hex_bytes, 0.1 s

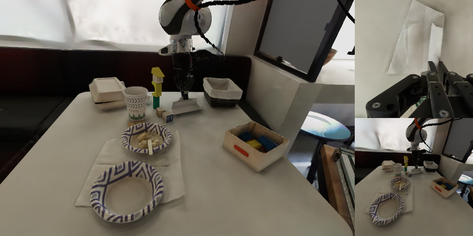R 48 300 687, 13 95 -27, 45 -30 -84, 9. Camera 366, 3 51 86, 100 -6 0

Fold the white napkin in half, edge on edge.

7FB7A08177F57FE800FFF
